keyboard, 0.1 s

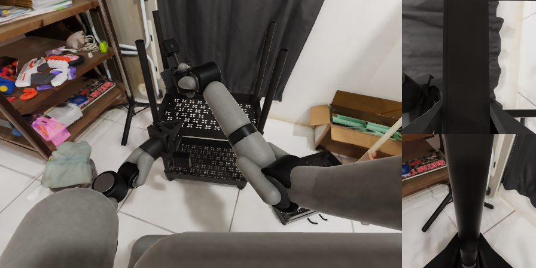R -108 352 602, -51 44 74, 82 -1 58, 17. L -63 416 430, 61 2 79, 0 100 -3, 37. Base. Camera 719, 0 72 70, 100 0 0

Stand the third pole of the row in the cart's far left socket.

R> d1 f3 i1 j1 x17 L> x37
